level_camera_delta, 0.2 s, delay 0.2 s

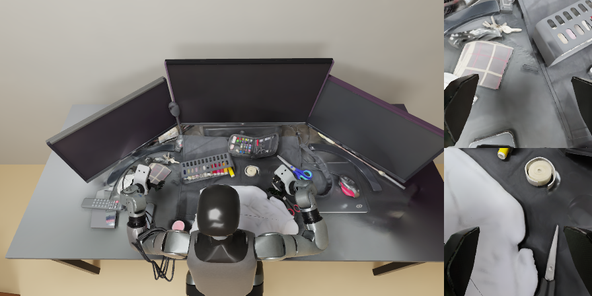R 203 968 463, -52 72 46, 71 6 70, 69. L -291 959 485, 29 63 72, 94 -4 -34, 82. Camera 1130, -1 83 55, 100 1 0

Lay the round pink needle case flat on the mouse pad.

R434514486496485498499
